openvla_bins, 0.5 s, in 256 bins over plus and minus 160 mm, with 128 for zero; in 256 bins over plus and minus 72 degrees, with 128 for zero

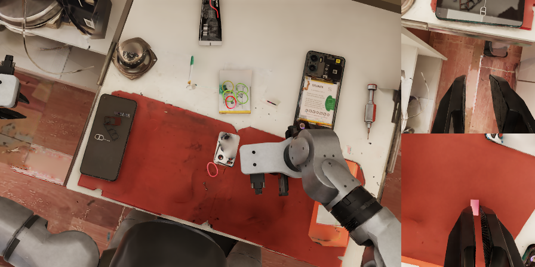R 128 62 902, -26 21 94, -6 -98 20, 6. L -301 -41 848, 52 24 82, -13 97 -20, 21. Camera 932, 0 -19 -98

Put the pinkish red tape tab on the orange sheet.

129 128 127 128 128 128 0 128 128 128 128 128 128 65
